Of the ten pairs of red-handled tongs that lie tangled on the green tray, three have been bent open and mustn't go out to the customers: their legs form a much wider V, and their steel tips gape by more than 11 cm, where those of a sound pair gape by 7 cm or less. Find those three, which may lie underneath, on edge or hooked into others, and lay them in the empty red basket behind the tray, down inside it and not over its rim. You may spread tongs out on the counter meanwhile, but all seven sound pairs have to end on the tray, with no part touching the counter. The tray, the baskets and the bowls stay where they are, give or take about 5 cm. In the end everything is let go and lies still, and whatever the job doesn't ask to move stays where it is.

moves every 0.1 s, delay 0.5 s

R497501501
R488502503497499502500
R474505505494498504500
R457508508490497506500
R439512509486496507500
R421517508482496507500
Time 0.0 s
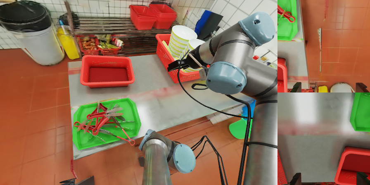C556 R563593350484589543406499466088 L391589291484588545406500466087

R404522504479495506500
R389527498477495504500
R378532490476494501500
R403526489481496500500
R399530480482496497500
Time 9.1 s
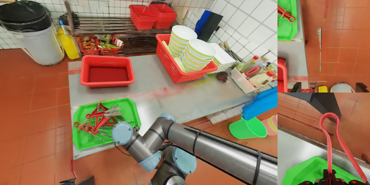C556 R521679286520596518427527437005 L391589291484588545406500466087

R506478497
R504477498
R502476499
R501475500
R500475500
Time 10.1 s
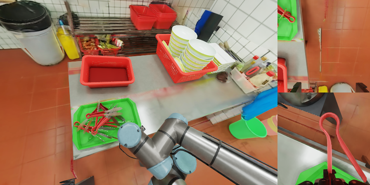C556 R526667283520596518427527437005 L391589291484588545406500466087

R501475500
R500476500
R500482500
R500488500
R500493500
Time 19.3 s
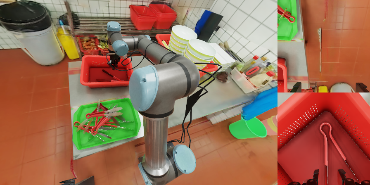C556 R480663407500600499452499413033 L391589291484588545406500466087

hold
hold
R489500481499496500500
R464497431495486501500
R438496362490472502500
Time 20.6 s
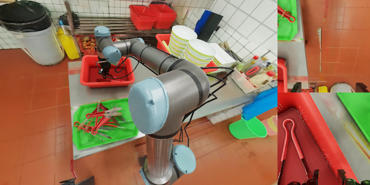C556 R466661376499600491472491404033 L391589291484588545406500466087

R499502399492482501500
R501502432495488500500
R502502456496492500500
R501502475498495500500
R501502487
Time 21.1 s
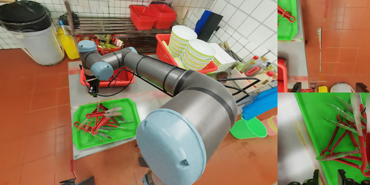C556 R458661334500598481499481402033 L391589291484588545406500466087

R501501493
R500501496
R500501497
hold
hold
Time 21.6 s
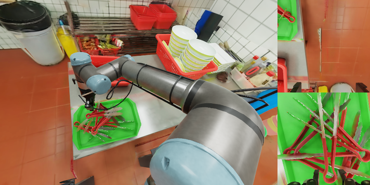C556 R459661318502597477509477403033 L391589291484588545406500466087

hold
hold
hold
R500506500500501500507
R500512499500501500507
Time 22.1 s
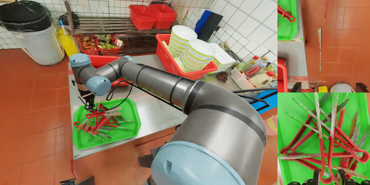C556 R459661317502597477510477403033 L391589291484588545406500466087

R500518498500501500507
R500516498500501500507
R500518497500500500511
R500520497500500500507
R500522496500500499507
R500518497500500499507
R500519496500500499505
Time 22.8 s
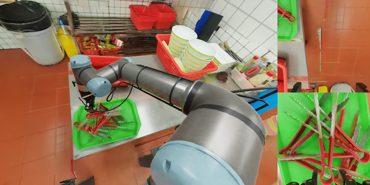C556 R459664316502597477510477403040 L391589291484588545406500466087

R501520496
R501522496
R501519497
R501518497
R500518496
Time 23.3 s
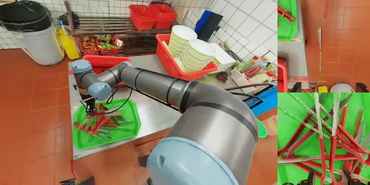C556 R459669315502597477509477403047 L391589291484588545406500466087

R500515497
R500513497
R500510498
R500507499
R500505499500500500460
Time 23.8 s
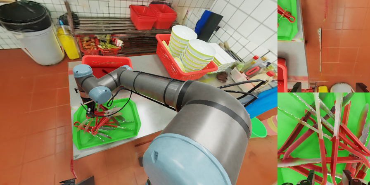C556 R459674314503597477509477403049 L391589291484588545406500466087

R500503499500500500460
R500502500500500500460
R500502500
R500501500500500500460
R500501500500500500474
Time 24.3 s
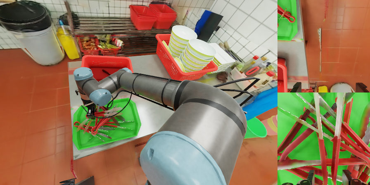C556 R459677314503597477509477403049 L391589291484588545406500466087

R500501500500500500477
R500501500500500500477
R500494500500500500477
R500488499
R501482499
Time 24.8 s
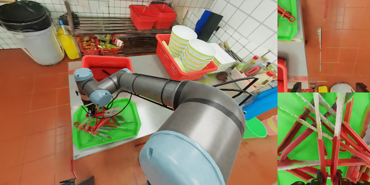C556 R459678313503597477509477403023 L391589291484588545406500466087

R500481500
R500478500
R500477500
R499476500
R499474500
R499473500
R500473500
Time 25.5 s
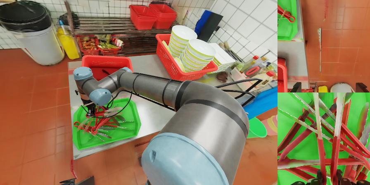C556 R459675313503597477509476403023 L391589291484588545406500466087

R500473501
R500479501
R500485501
R499490501
R499494501
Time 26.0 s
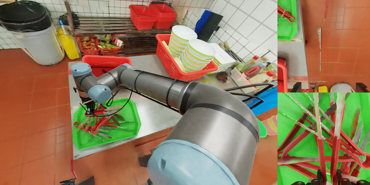C556 R459668313503597477509476403023 L391589291484588545406500466087

R499496501
R500498501
hold
hold
hold
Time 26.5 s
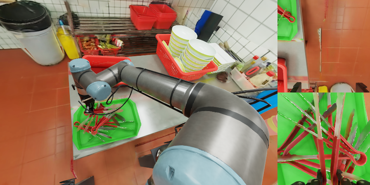C556 R459664313503597477509477403023 L391589291484588545406500466087

hold
R504502503500503500490
R513502510500511500490
R528503521500523500490
R546504533500537500490
R563506542500550500490
R578508547499561500490
R588510547498568500490
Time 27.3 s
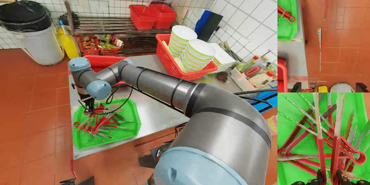C556 R460663314502597477508477403023 L391589291484588545406500466087

R594512543497573500490
R595513536497574500490
R590514528496571500490
R581514521496565501490
R567513514496555501490
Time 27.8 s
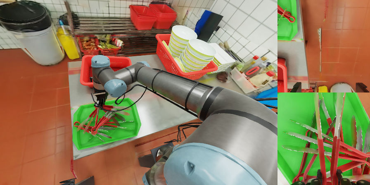C556 R477664325492597478464477410023 L391589291484588545406500466087

R549510508497541501490
R532507504498527501490
R518504502499516501490
R509502500499508501490
R504501500500504500490
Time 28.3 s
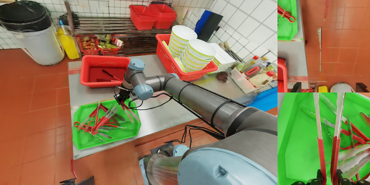C556 R503668335478597486413474458023 L391589291484588545406500466087

hold
hold
hold
hold
hold
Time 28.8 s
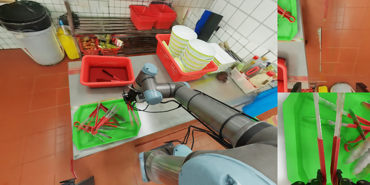C556 R511670336474596490406473479023 L391589291484588545406500466087

R500506500
R499512500
R499517500
R499521499
R500523499
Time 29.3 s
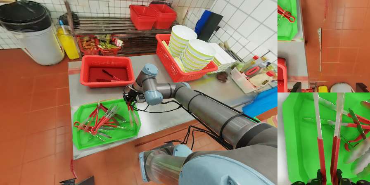C556 R511670336475596491406473480023 L391589291484588545406500466087

R500524499
R500524499
R500524499
R500524500
R500525500
R500525500
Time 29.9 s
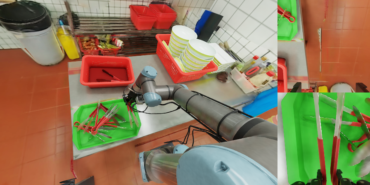C556 R511675336475596491406473480023 L391589291484588545406500466087

R500525500
R500525499
R500524499
R500518499499500500518
R500512500499500500518
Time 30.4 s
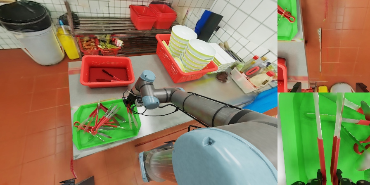C556 R511682336475596491406473480023 L391589291484588545406500466087

R500507500499500500518
R500503500500500500518
R501495501500500500518
R503489501
R504483501
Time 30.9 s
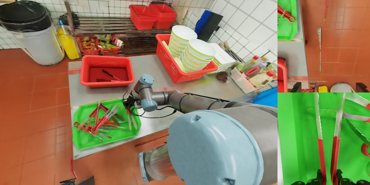C556 R511689336475596491406473480023 L391589291484588545406500466087

R505478502
R505476503
R505476503
R505475503
R504479503
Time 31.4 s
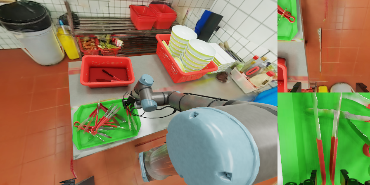C556 R512688336475596490406473480041 L391589291484588545406500466087

R503479502
R502478501
R502477501
R501476501
R501475501
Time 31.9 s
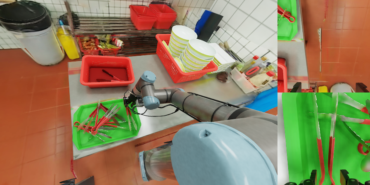C556 R513682337475596490406473480042 L391589291484588545406500466087

R501474501
R500474501
R500477501
R500483501
R500489501
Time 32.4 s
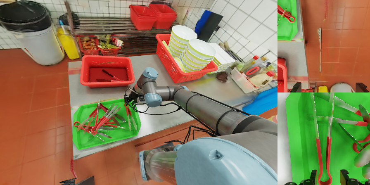C556 R514675337475596490406473480042 L391589291484588545406500466087

R500494500
R500496500
R500498500
hold
hold
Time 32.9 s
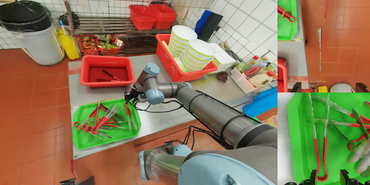C556 R514669337475596490406473480042 L391589291484588545406500466087

hold
hold
R499501500500499500500
R496501498501495500500
R492500496501489500500
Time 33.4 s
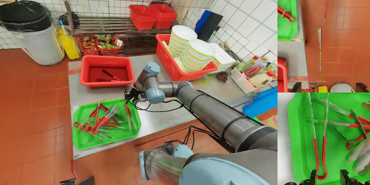C556 R514668337475596490406473480042 L391589291484588545406500466087

R486499493503481499500
R480498490504473499500
R474498486505465498500
R469497483505457498500
R464497479506451498500
R460496476506445498500
R457496472506440498500
R455496469506436498500
